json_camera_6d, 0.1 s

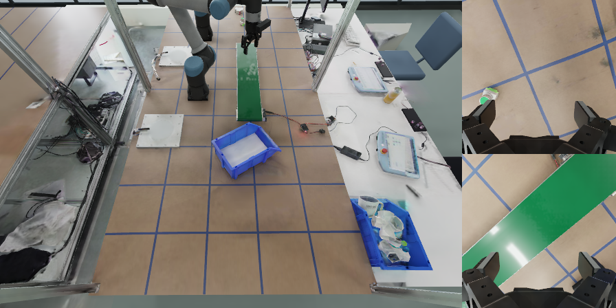R 111 -582 1115, 2 53 85, -66 64 -38, 85. L 124 -1187 1546, -1 51 86, -39 79 -47, 85. Camera 996, 0 -50 -86
{"right": {"position": [0.111, -0.582, 1.115], "rotation": [0.749, 0.554, -0.364, -0.662, 0.645, -0.382], "gripper": 0.085}, "left": {"position": [0.124, -1.187, 1.546], "rotation": [0.923, 0.337, -0.186, -0.385, 0.792, -0.473], "gripper": 0.085}}

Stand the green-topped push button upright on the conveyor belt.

{"right": {"position": [0.111, -0.582, 1.115], "rotation": [0.749, 0.554, -0.364, -0.662, 0.645, -0.382], "gripper": 0.085}, "left": {"position": [0.136, -1.196, 1.620], "rotation": [0.999, 0.033, -0.005, -0.031, 0.863, -0.504], "gripper": 0.085}}
